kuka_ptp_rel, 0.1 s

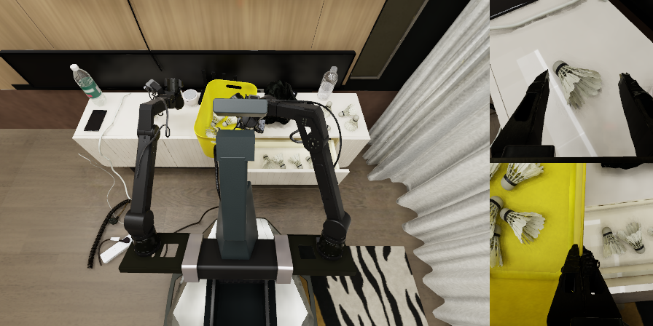R joints 57 113 -111 47 -49 49, 399 -43 184, 57 -3 -82, -14 -99 -6, 3. L joints -5 129 -121 13 59 -39, 580 428 119, 40 82 -42, 88 -47 -8, 59. Camera -198 -29 950, 48 1 -88, 2 -100 0

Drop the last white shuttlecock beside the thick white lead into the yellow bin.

R: GRIP(0.0)
L: PTP_REL {A1 0.37, A2 0.89, A3 -0.64, A4 -0.26, A5 0.32, A6 -0.19}
L: GRIP(59.8)
